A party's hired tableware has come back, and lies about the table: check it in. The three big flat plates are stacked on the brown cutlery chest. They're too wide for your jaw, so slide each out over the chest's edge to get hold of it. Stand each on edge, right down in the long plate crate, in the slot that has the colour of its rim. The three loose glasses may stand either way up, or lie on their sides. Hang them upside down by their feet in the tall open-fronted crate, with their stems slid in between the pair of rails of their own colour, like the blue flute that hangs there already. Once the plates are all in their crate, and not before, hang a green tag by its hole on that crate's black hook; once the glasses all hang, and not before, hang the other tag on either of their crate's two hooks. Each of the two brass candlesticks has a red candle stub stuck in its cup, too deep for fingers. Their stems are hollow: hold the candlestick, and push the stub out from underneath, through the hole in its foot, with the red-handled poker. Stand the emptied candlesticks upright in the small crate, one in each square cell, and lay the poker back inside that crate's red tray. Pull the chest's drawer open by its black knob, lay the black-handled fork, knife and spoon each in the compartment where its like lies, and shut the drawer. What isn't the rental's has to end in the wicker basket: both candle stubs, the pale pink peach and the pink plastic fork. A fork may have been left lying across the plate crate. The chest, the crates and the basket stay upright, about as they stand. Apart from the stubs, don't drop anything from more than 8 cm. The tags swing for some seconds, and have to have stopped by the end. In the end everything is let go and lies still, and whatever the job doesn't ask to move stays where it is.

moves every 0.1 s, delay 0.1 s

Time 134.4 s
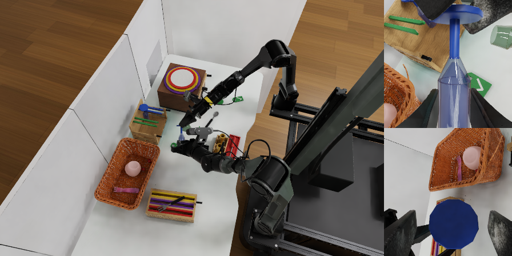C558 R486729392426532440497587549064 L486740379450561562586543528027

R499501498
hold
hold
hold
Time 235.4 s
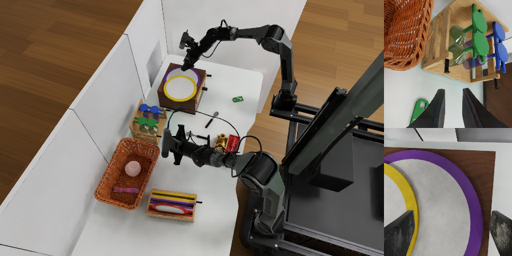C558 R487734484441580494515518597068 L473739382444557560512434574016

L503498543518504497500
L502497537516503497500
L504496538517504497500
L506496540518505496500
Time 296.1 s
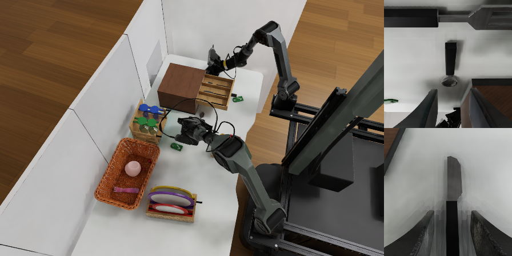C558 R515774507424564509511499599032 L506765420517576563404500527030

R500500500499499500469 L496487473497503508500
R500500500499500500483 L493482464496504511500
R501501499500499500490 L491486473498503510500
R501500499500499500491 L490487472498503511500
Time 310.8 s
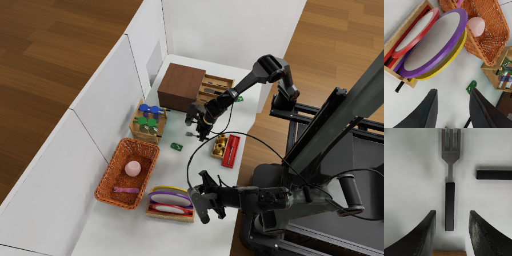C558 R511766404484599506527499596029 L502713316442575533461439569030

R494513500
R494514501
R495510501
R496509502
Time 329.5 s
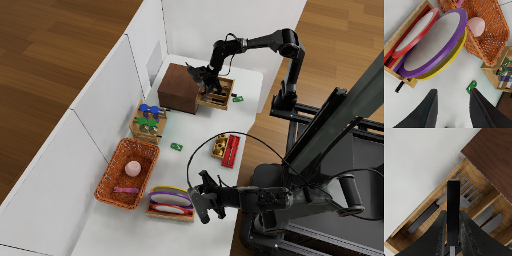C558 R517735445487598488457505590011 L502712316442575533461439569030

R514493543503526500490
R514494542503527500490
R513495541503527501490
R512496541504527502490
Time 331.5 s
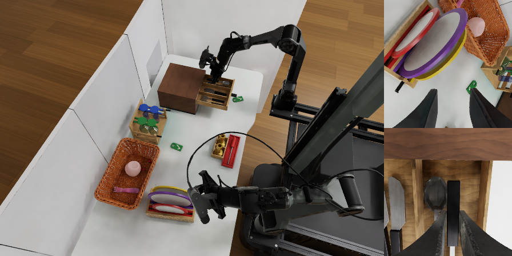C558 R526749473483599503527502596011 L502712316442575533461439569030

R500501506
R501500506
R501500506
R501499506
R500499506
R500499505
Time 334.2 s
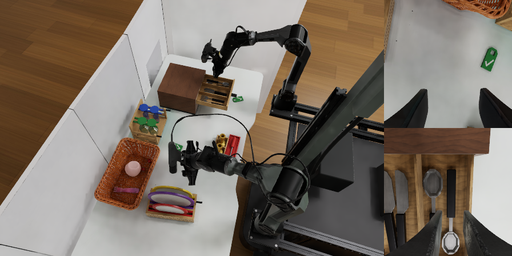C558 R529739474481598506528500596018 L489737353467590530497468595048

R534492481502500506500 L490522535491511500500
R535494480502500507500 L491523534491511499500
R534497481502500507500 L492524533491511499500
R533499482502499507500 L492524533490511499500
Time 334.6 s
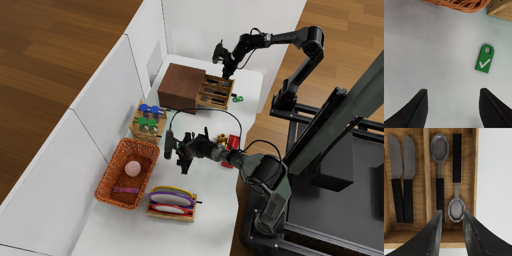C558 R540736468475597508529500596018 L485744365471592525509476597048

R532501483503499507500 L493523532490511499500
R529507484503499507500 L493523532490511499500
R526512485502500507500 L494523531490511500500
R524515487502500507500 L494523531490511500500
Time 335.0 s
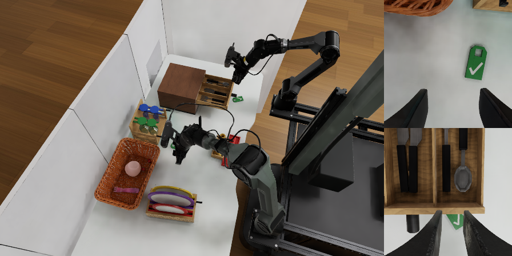C558 R550737463469594510529499596018 L482752377475595520521485597048

R517518489501500506500 L495523529490511500500
R510519492501499506500 L496521526491510500500
R505518494501499505500 L497518521492508501500
R503515496501499505500 L498514517493507501500
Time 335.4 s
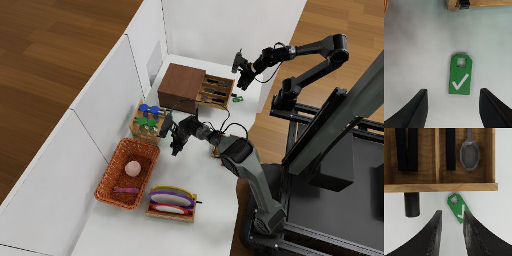C558 R556743460464593512529499596018 L480760387477596514532494595048

R502511496501499504500 L498511512494505500500
R501511497501499503500 L499506506496503500500
R499511497501499503500 L500502500497502500500
R499511498500499503500 L501499498
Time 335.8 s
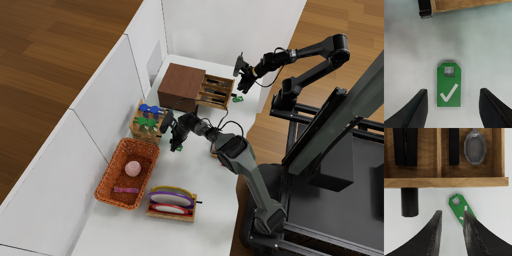C558 R557747459461591513529499596018 L479764392477597511537498593048

R499511497 L500499498
R499512497500498501500 L500499498
R500512497 L501499498
R500512497 L501499498
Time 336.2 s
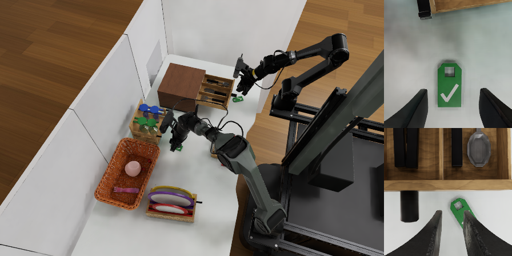C558 R556749459458590513528500596018 L479764392477597510538499593048

R501509498
R502507498
R502505498
R502505498
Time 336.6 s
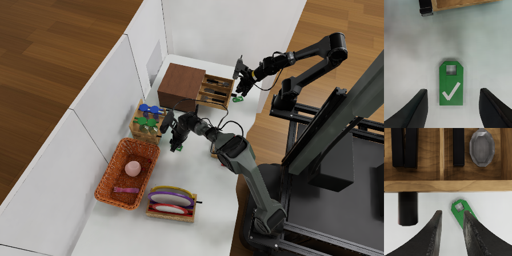C558 R555751459457590513529500596018 L480764391477597509538500593048

R502504498
R502504498
R502504498
R501502499
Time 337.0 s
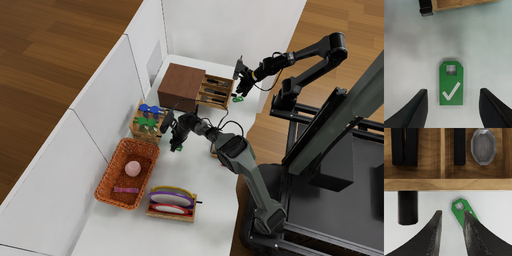C558 R556751458458590512528500596018 L480764391477597509538500593048

hold
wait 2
R494500502
R487500505500501501500
R479498507
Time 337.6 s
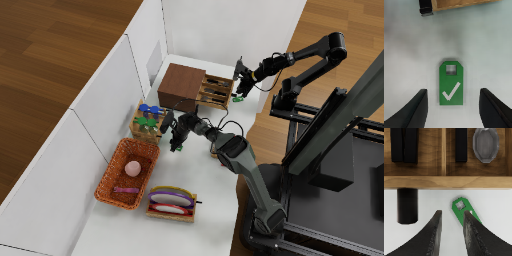C558 R556752458459590512528500596018 L480764391477597509538500593048

R472495509
R467494511
R464494512
R460493513
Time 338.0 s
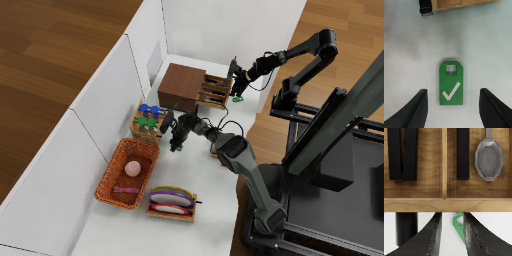C558 R548753460460591512528500596018 L480764391477597509538500593048

R458493513501500503500
R457493514500500503500
R457493514500501503500
R457493514500501503500
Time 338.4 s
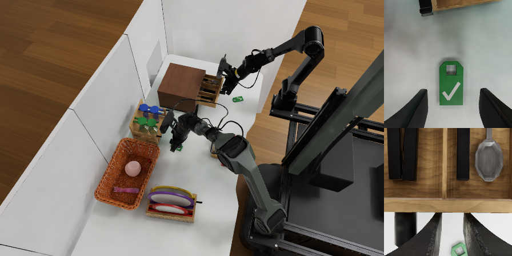C558 R537753464460591512527499596018 L480764391477597509538500593048

R460493512500501503500
R470493509
R476493508
R479494508
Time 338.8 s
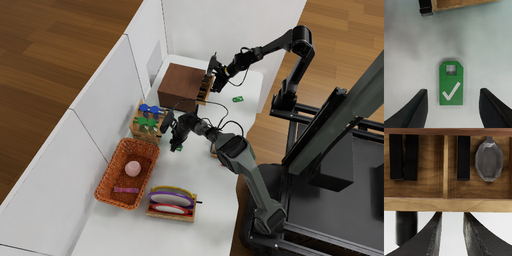C558 R525753467459590512526499597018 L480764391477597509538500593048

R480495507
R483495506
R487495506
R488495505
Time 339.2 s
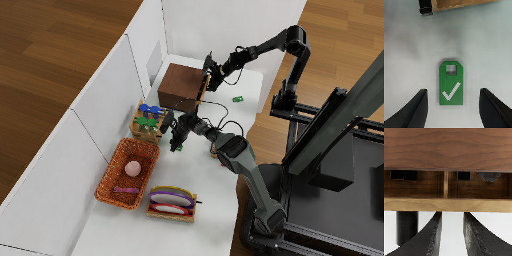C558 R520753468459590512526499597018 L480764391477597509538500593048

R489495505
R489495505
R489495505
R491495505
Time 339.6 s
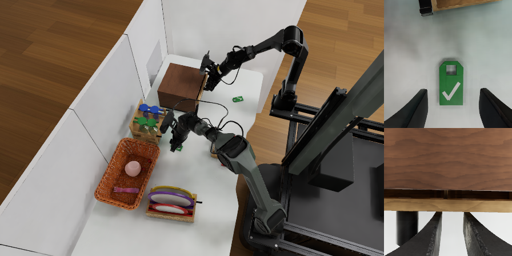C558 R517753469459590512526499597018 L480764391477597509538500593048

R493495504
R496495503
R497495503
R497495503
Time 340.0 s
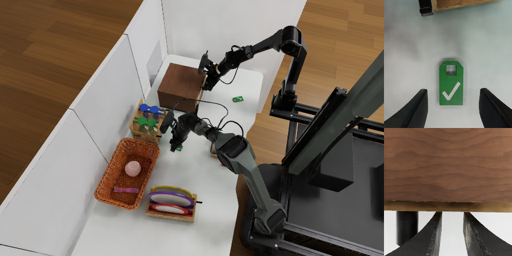C558 R516753469459590512526499597018 L480764391477597509538500593048

R497495503
R498495502
R498496502
R497496502
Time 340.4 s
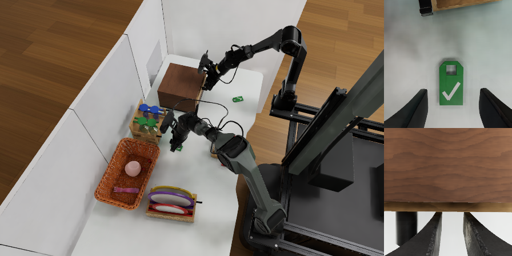C558 R516753469459591512527499596018 L480764391477597509538500593048

R497497501
R498497501
R498497501
R498497501
R498498501
R498498501
R498498501
R498498501
R498498501
R498498501
R498498501
R498498501
R498498501
R498498501
R499499500
R499499500
R499499501
R499499500
R499499500
R511495496 L497507500
R520493493 L495512500
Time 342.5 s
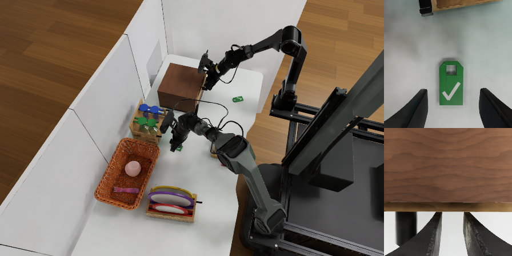C558 R516753470459590512527500596018 L480764391477597509538500592048

R527493490 L494515501
R525501490499499497500 L494515500
R523511491499499493500 L494519499
R520516492499498492500 L493521499
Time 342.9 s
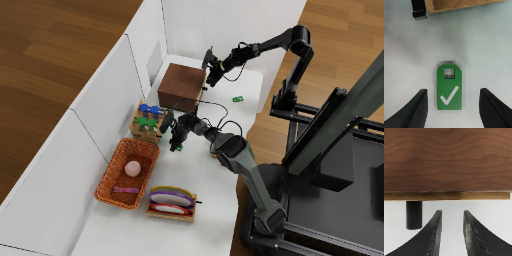C558 R518746469452586514529501596018 L479766392477597510539500592048

R518516492499499492500 L493522500
R518516492499498492500 L494518499
R517516493499499492500 L494516499
R515514494499499493500 L494515499
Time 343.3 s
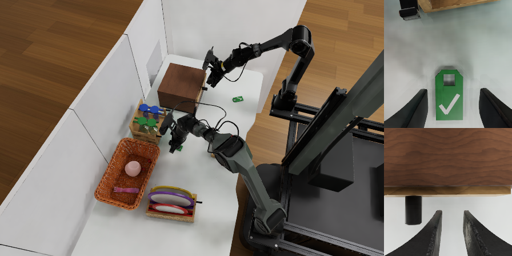C558 R519747469453587513528501596018 L478770393477597510539500592048

R511509495499499494500 L494516499
R506505497500499496500 L495517498
R503502498 L495517498
L495515498
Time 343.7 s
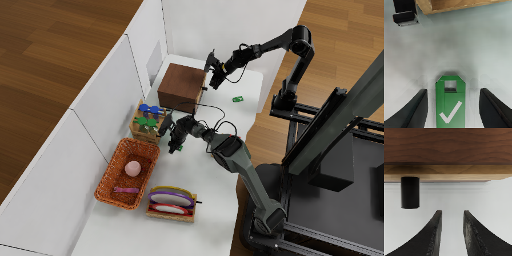C558 R523749468457590512528500596018 L477772393477597510538500592048

L496512498
L497509498
L497508498
L497508498
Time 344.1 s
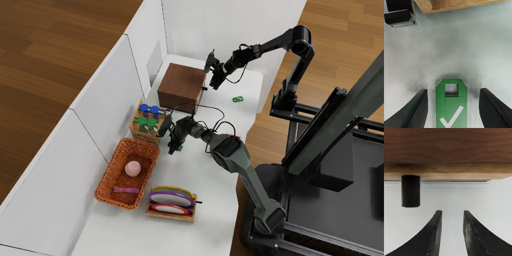C558 R523750468458590512527500596018 L477774393477597510538500592048

L497508498
L498507498
L499505499
L499502499
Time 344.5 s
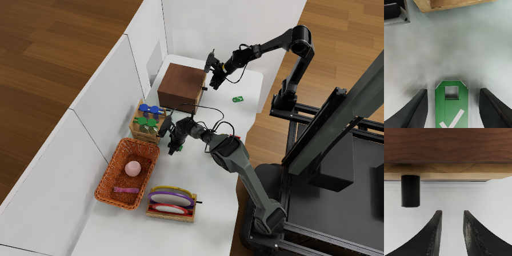C558 R523750468458590513527500596018 L477775393477597510539500592048

hold
hold
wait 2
R507504500500498497530 L500501500500499500460
R514507499500495495530 L500500500500499500460
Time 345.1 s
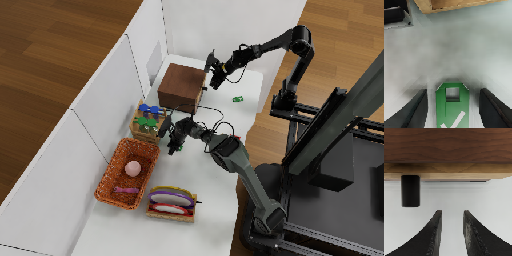C558 R523750468458590513527499596024 L476776393477597510539500592041

R525511497501491491518 L501501499500499500466
R533514496501489488500 L501501499500499500472
R539516495500487486500 L501501499500499500472
R542517495500485485500 L501501499500500499472
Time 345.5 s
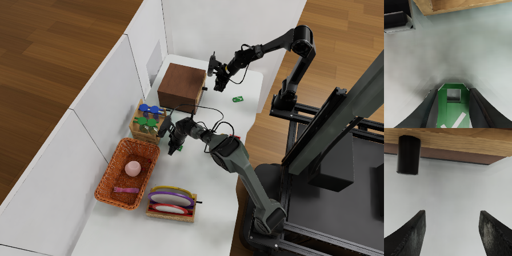C558 R530753467466593510516495599047 L476775393477597510538500592029

R544517494499484485500 L501487501501500499490
R544517495499483485500 L502473502503501500490
R545516495498483485500 L502467506508503501490
R544516495498483485500 L501461512514504502490
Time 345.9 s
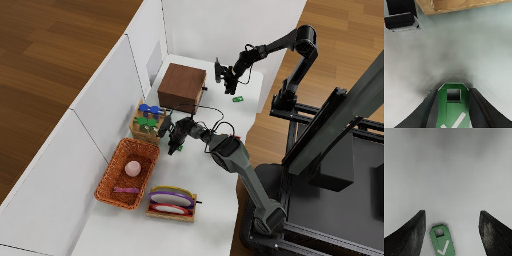C558 R544758465481598505496494600047 L476773393477597511538499592029

R545515495498483485500 L501467516519505504490
R545515495497483485500 L500473519522505506490
R531510497498489490500 L500479519523505509490
R517505498498494494500 L498481518523504511490
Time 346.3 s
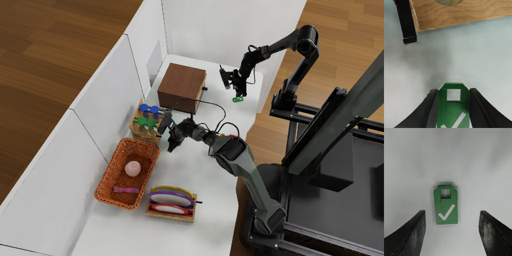C558 R558763464497600501477498597047 L476766397474592529543484589029

R506501500 L498483516521501514490
R503500501 L498484515519499517490
R502500501 L497485511516496520490
L497485509513495522490
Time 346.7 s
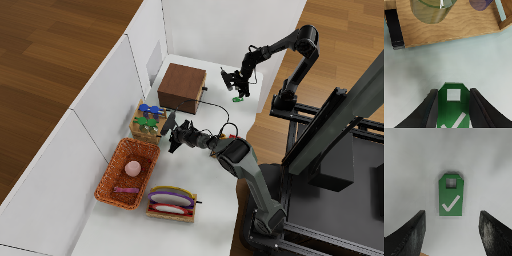C558 R560763464499600500473500596047 L476764400463580548547472584029

L497485504508492523490
L498484500505490523490
L499484495502488523490
L501486492501487522490
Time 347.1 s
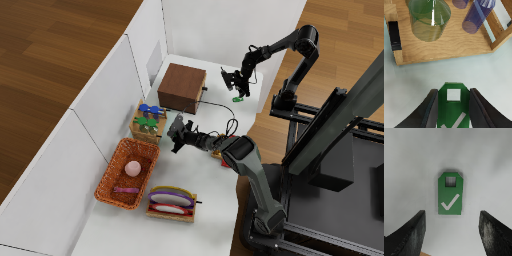C558 R561763464500600500473500596047 L475762401442564550547476585029

L502487488499486521490
L502490485498486520490
L499490482497486520490
L497490481497485520490
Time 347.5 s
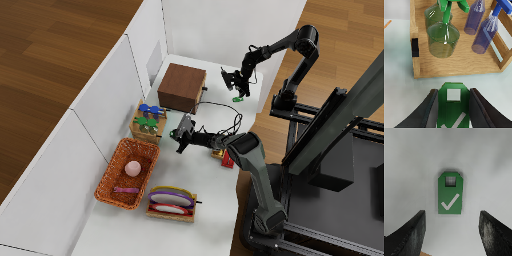C558 R561763464500600500473500596047 L475758398422548540539486591029

L493490483497486518490
L491492486497488515490
L491493491498491511490
L491493496499495508490
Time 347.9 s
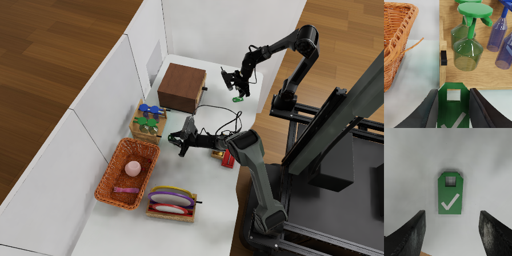C558 R561763464500600500473500596047 L473757393410534527528497596029

L492493500500497505490
L492495501500498504490
L490495501500498503490
L489496500500497503490
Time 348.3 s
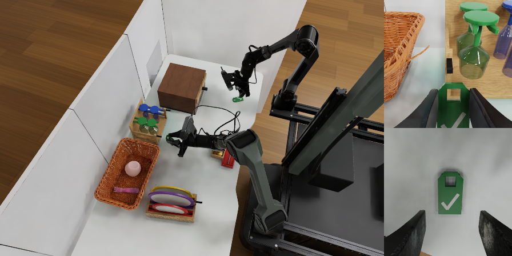C558 R561763464500600500473500596047 L471756392408529524525499597029

L491496499500498503490
L494496499
L496496499
L498495501
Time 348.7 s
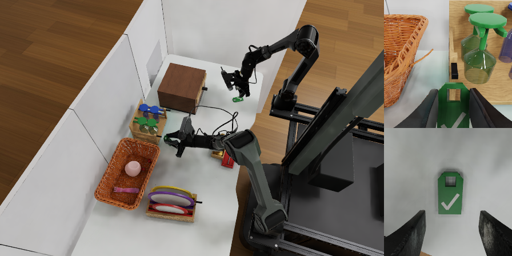C558 R561763464500600500473500596047 L468756392407528523523500597029

L499495502
L499495501
L500497501
hold
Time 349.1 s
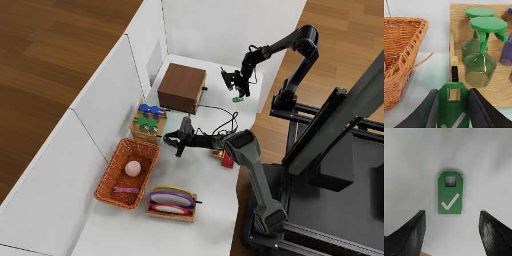C558 R561763464500600500473500596047 L468755392406527522523499597029

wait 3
L499499501
L497497502
L496496502
L495497502
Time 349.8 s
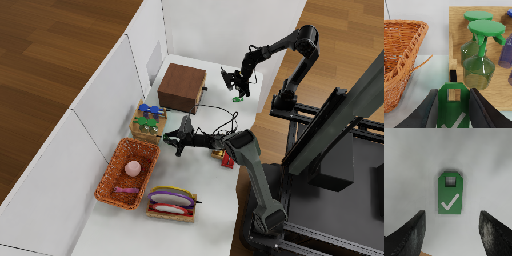C558 R561763464500600500473500596047 L467755393406526522523500597029

L495498501
L495499500
L496501499
L497503499
